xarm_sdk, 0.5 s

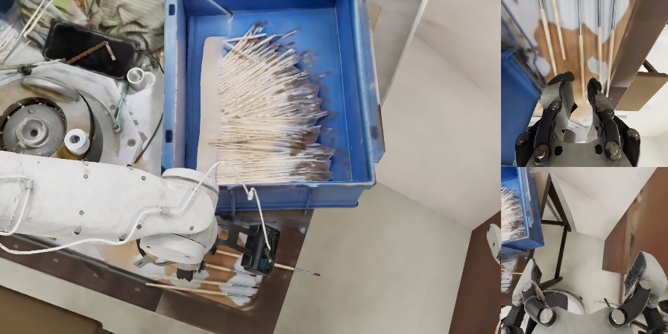R 455 -249 290, 79 11 -60, 14 -99 1, 120. L 340 168 43, 0 0 -100, -99 -12 0, 16. Camera 179 22 1008, 32 11 -94, 33 -95 0
right.set_servo_cartesian([455.5, -248.8, 290.4, 179.1, -53.1, 8.9])
right.set_gripper_position(850)
left.set_servo_cartesian([339.6, 167.8, 43.4, -179.8, 0.1, -83.2])
left.set_gripper_position(116)

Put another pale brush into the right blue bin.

left.set_servo_cartesian([337.5, 169.7, 27.2, -179.8, 0.2, -83.2])
